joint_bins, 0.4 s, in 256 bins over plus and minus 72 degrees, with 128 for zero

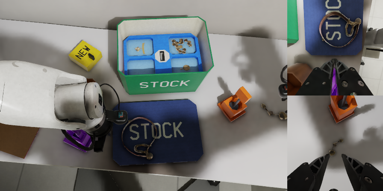R joints 13 -23 -37 -87 10 7 62, 404 -394 70, 1 0 -100, 99 15 1, 38. L joints -24 -46 56 -126 -74 41 -4, 280 138 51, 2 -14 -99, -99 -15 0, 0. Camera 88 12 787, 39 4 -92, 9 -100 0

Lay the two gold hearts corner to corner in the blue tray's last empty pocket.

119 131 136 132 125 126 128 118 128 128 128 128 128 128 128 0
